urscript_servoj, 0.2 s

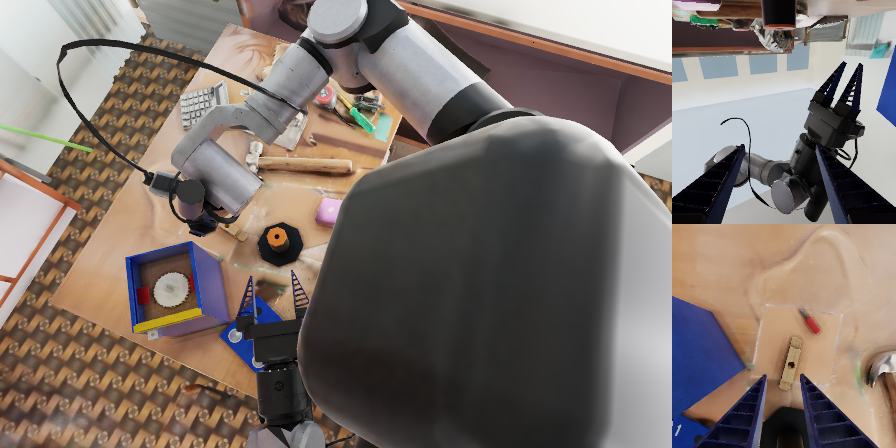R joints -76 -56 76 -101 -58 66 -20, 467 -171 132, 42 1 -91, 2 -100 0, 36. L joints -46 47 -98 -103 -108 45 121, 281 -74 185, 42 -91 0, 91 42 0, 75. Camera 131 17 889, 9 -31 -95, -96 -29 0
servoj([-1.3202, -0.9819, 1.3315, -1.7605, -1.0105, 1.1463, -0.3501]) # right
rq_move(167) # right
servoj([-0.7961, 0.8191, -1.7086, -1.7961, -1.8916, 0.7880, 2.1064]) # left
rq_move(71) # left

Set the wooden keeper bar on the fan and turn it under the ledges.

servoj([-1.2533, -0.9178, 1.3235, -1.6934, -0.9371, 1.1565, -0.2557]) # right
